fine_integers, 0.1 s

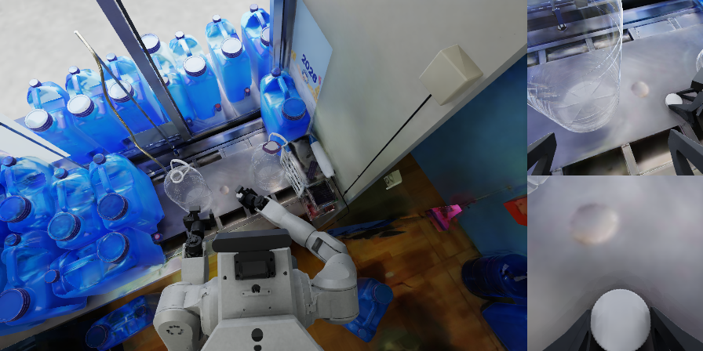R 513 77 18, 47 57 -68, 77 -64 0, 45. L 368 249 282, 79 1 -61, 1 -100 -1, 89. Camera 73 -28 1518, 34 -2 -94, -9 -100 -1
51264,7682,1814,-23549,-10994,-10336,4471,36812,24901,28209,-28106,-10,-13775,8937

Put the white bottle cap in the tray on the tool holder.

51251,7774,1733,-23566,-11119,-10261,3456,36812,24901,28209,-28106,-10,-13775,8909
